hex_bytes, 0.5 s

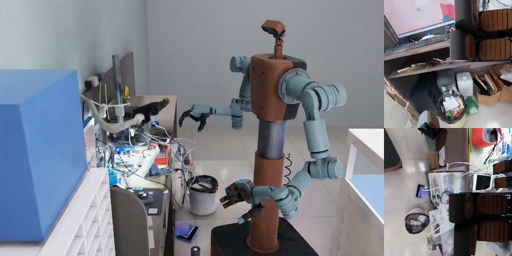R 5 722 1994, -8 99 7, 84 11 -54, 100, tips -76 -57 119, -104 -169 115, -81 -184 110, -14 -81 61, 5 -92 52. L 167 853 1301, -71 46 -53, -56 9 83, 147, tips -81 47 121, -118 210 87, -92 222 82, -12 82 61, 8 92 53. Base. Camera 852, 0 34 94, 100 0 0

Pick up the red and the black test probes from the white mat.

8008008008008008004E58008008008008008008008008008008008008008008008008008008008008000088008008008008008008008008008008008008008008008FA8C0897
